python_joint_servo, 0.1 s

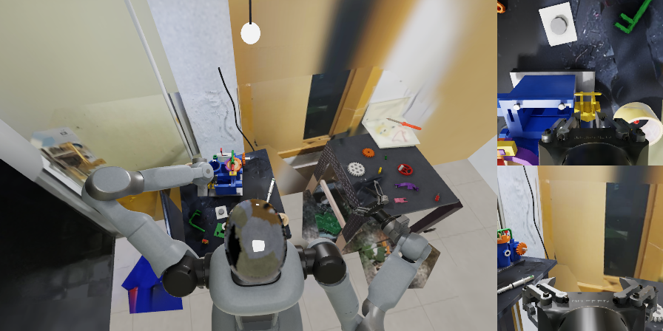R joints -103 67 100 116 31 -26 -72, 305 -469 218, 90 35 -24, 37 -93 4, 102. L joints 116 52 -64 -117 19 -12 44, 485 178 100, 38 -1 -93, 5 100 1, 24. Camera -173 16 1247, 54 -3 -84, -8 -100 -2
right.servo_j([-1.803, 1.163, 1.751, 2.021, 0.542, -0.460, -1.255])
right.gripper.move(0.102)
left.servo_j([2.032, 0.901, -1.108, -2.041, 0.331, -0.205, 0.768])
left.gripper.move(0.024)

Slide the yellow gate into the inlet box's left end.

left.servo_j([2.041, 0.917, -1.122, -2.040, 0.318, -0.193, 0.770])
left.gripper.move(0.007)
